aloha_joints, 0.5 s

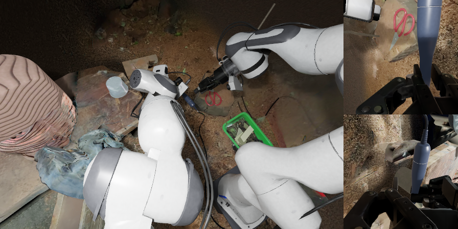R joints -92 26 61 -134 28 130 -53, 457 -368 450, 18 71 -68, -6 70 71, 65. L joints -62 46 24 -92 -83 141 11, 535 -308 409, 4 -63 -78, -6 77 -63, 21. Camera 116 -2 1186, 37 -23 -90, -52 -85 0
[-1.086, 0.803, 0.427, -1.603, -1.441, 2.453, 0.185, 0.24, -1.614, 0.462, 1.060, -2.347, 0.481, 2.266, -0.924, 0.74]

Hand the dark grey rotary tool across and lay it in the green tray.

[-1.075, 0.839, 0.423, -1.558, -1.455, 2.453, 0.180, 0.00, -1.615, 0.461, 1.060, -2.348, 0.486, 2.265, -0.928, 0.74]
